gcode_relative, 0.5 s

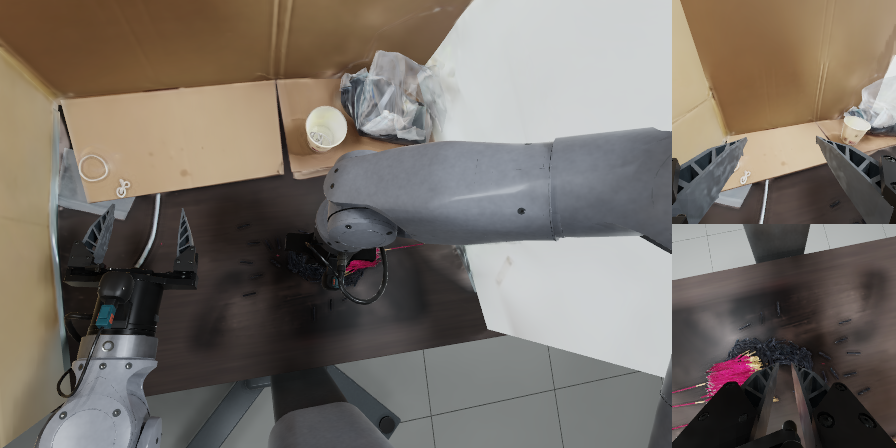R 263 -39 78, -28 9 -96, 22 97 2, 14. L 351 202 196, 95 -13 -29, -14 -99 -1, 83. Camera 271 68 713, 9 -22 -97, -10 -97 21

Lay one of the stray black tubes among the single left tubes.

T1 G91 G1 X-36.8 Y4.4 Z-11.8 A0.0 B3.2 C4.7 S13.9
